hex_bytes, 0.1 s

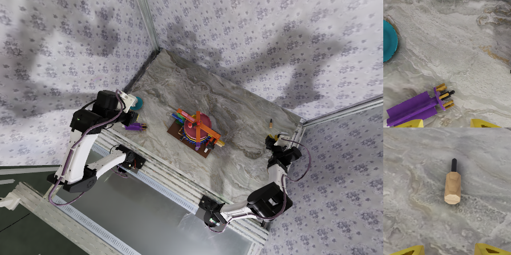R 500 886 148, 17 52 84, 98 -1 -19, 28. L -290 683 228, 22 89 39, 88 -1 -47, 26. Camera 942, 0 97 23, 100 0 0

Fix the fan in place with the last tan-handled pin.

8008027F9800800800B068008008007F77F57FEBA7
